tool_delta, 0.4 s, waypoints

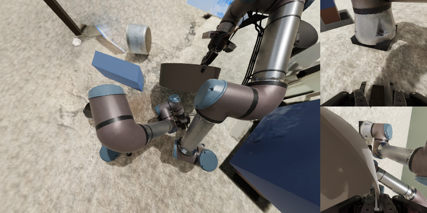R 212 441 324, -46 47 -76, -1 -85 -52, 6. L 179 817 27, 34 70 -63, -92 12 -36, 44. Camera 837, -4 97 26, 100 4 0

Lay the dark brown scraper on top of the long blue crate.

R500496500500500500494 L492503509500500500501
